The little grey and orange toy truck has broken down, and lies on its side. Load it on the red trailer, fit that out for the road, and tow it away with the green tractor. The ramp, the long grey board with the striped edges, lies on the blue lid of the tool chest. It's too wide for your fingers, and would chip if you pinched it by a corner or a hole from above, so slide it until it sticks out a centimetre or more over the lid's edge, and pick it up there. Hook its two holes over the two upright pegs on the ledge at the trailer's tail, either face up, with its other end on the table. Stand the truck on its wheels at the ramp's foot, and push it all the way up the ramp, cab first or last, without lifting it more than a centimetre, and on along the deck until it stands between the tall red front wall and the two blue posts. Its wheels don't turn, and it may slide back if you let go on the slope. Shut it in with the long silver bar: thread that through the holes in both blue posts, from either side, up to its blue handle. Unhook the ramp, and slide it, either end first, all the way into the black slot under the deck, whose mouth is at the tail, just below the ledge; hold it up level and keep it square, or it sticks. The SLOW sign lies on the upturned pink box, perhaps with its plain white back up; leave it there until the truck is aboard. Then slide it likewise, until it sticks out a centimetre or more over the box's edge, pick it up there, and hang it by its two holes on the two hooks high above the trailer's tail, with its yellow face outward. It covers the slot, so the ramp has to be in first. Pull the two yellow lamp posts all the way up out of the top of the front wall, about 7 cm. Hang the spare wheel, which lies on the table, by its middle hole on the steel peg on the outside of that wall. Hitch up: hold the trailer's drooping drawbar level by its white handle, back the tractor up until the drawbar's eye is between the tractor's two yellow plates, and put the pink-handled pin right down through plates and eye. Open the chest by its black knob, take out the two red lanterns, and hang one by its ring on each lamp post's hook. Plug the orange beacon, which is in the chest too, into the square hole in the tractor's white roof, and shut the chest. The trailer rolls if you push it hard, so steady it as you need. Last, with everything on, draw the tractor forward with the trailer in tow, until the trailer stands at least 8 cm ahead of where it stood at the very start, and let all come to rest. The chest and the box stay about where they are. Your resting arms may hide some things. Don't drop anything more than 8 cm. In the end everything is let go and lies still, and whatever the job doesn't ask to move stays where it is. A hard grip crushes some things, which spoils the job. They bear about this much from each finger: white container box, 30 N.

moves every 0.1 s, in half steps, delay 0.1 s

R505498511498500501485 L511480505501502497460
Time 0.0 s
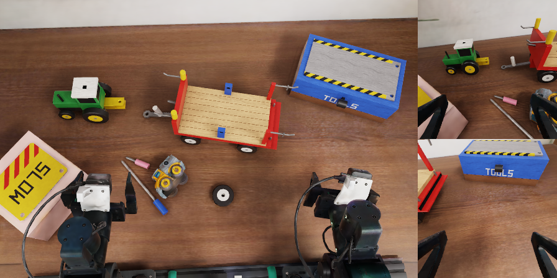C569 R573697303511549586599504485100 L444686302497529596599511500099

R511496519496502501485 L523462509501504494460
R514494527496502501493 L533434513502504492460
R512488528496498501500 L535398520509502489476
R507480522 L520404518512496489488
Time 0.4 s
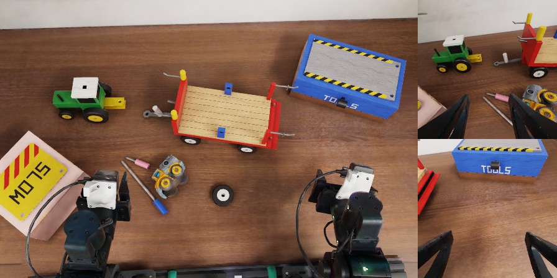C569 R576699306514554583598504481085 L450683304504534594599508493037

R504472524 L521410520512496489500
R506456534507498500500 L529410521511498488500
R509458530507500500500 L526414521512498489500
R510458532504500499500 L529412521513496487500
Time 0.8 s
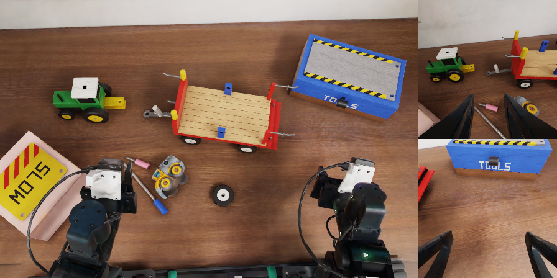C569 R577701308513557581598504482085 L455675306507533594599504491036

R513456537507500500500 L537410523511496485500
R512456535507500500500 L535414522511498488500
R513456537506500498500 L537414523511496485500
R515454540506500498500 L546414524511496485500
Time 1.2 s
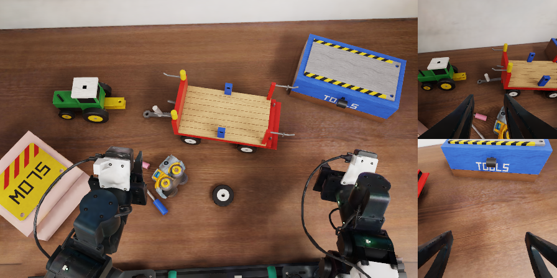C569 R579700312513560579598504481085 L462667309511532594599500488036

R515452540509500499500 L546416524511498485500
R517452542509500499500 L546416522511496485500
R518454544506500498500 L553414517512496482500
R517450546508500497500 L555412516514498481500
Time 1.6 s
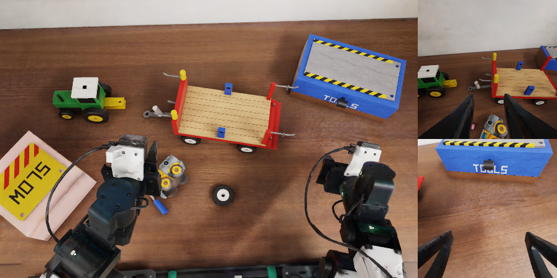C569 R581699316514562578598504480085 L472659312516531594599496485036

R518452548506500498500 L556414518513496479500
R522452550506502498500 L558418518511496480500
R522452550506502498500 L558422518509498482500
R526452555506502498500 L555418523508496480500
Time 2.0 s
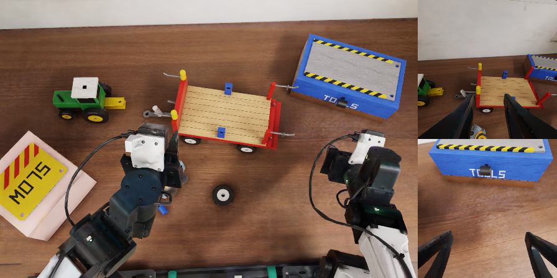C569 R584698321514565575598504478085 L483652315520530594598491482036

R526452560504502499500 L555414530507496476500
R526454555 L544414528507496476500
R526452560504502499500 L541418532506496474500
R531454566500502500500 L545416537505496475500
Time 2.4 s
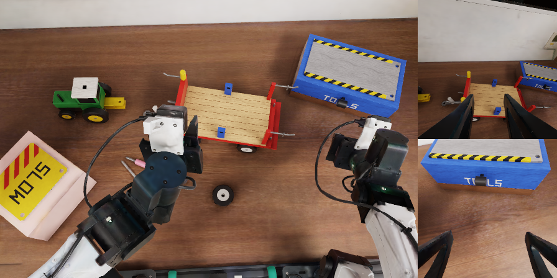C569 R587696328515567572597504477085 L491644319521528594597483483036

R527456557 L538428530504498478500
R529458557502502499500 L539430532503498479500
R530458562500502500500 L545430537501500477500
R526460555 L539438532503500479500
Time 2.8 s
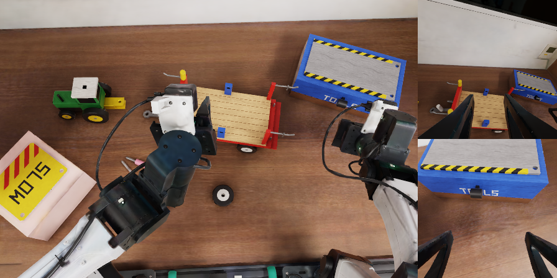C569 R591694336515572568597504475085 L498636326521526594596475485036

R528458556503502498500 L541442535501500477500
R531460559499502498500 L545438542500500476500
R527462554 L538444535501500480500
R528460556503504498500 L539448536500502478500
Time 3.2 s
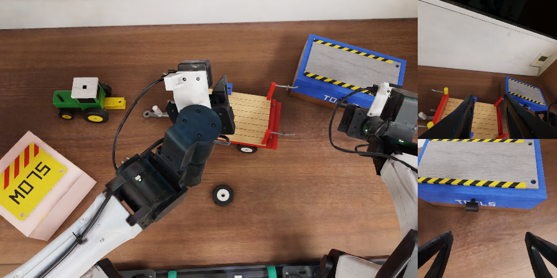C569 R595692343515574565597503474085 L505631331524526594593467485036

R531462556501504497500 L542444544499500477500
R538460566499504498500 L554438558499500474500
R541460567499506498500 L555444562498500472500
R541460567499506498500 L553452563498500472500
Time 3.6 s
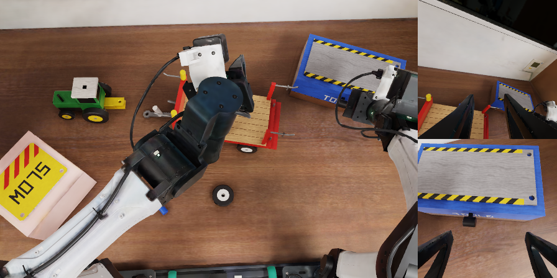C569 R598690350515578561596503473085 L513626339526526593590459486036

R539460568499506498500 L552456562498500472500
R538462563501506497500 L552460562498500472500
R539462561501506497500 L550464563497500471500
R539464558499506496500 L548468564497500471500
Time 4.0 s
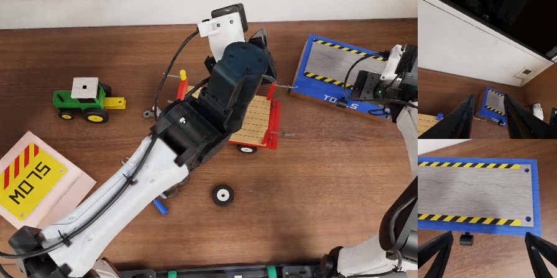C569 R602688358514580558596504472085 L521623348528525593585449488036

R541464557499506496500 L548472564497500471500
R540466555499506496500 L550480565498500472500
R539468553499506496500 L552488566497502471500
R535470548502506496500 L559504554495502472500
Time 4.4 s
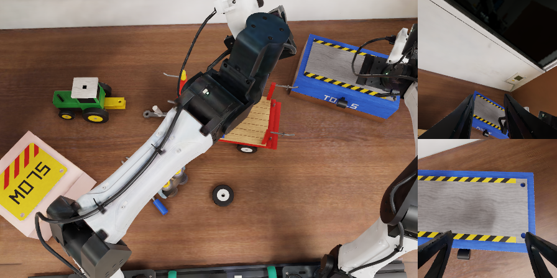C569 R606686366514583554595503470085 L529622358531524592578439489036

R531472542502506496500 L564518544497502471500
R529474536502506496500 L567522534498502472500
R528474534502506496500 L569526523501500473500
R529474531502506496500 L576528511501502473500
